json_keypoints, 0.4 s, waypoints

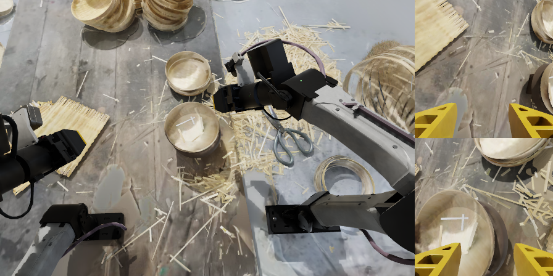R 304 -80 173, 35 54 -76, 38 -83 -42, 42. L 169 281 215, 61 -17 -77, 28 -87 41, 42. Camera -17 -3 698, 37 -5 -93, -4 -100 3
{"right": {"points": [262.2, -145.0, 264.5, 292.0, -54.0, 185.7, 315.4, -105.2, 159.9]}, "left": {"points": [95.7, 301.8, 307.4, 177.6, 254.3, 227.4, 160.6, 307.8, 202.0]}}

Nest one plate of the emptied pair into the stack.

{"right": {"points": [255.9, -142.8, 266.3, 284.8, -52.2, 186.8, 308.8, -103.5, 161.3]}, "left": {"points": [96.1, 301.8, 307.4, 177.8, 254.0, 227.4, 160.7, 308.0, 201.8]}}
